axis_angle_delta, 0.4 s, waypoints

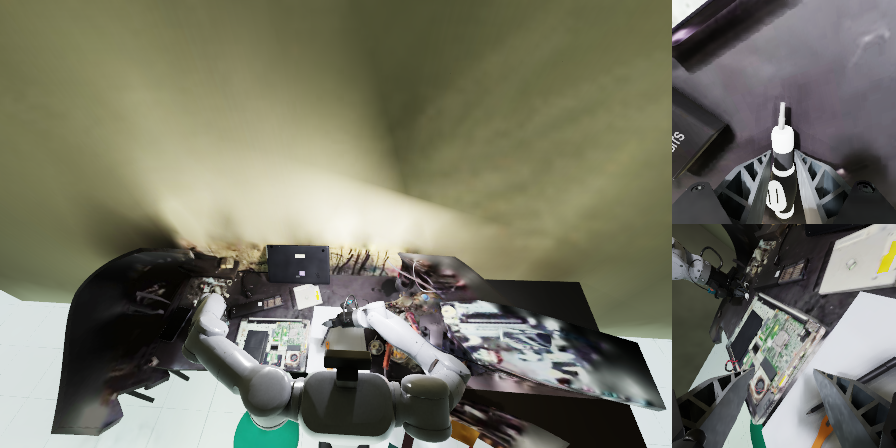R 347 91 128, 6 84 -54, 52 -49 -70, 48. L 376 623 17, 12 21 -97, -88 48 0, 19. Camera -126 6 1315, 67 4 -74, 5 -100 -2

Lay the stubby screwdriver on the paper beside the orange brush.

right rotation: 0.66 0.71 -0.25 0.1
left position: 0.0 -0.5 2.5; rotation: 0.11 0.32 -0.94 0.6; gripper: 0.6
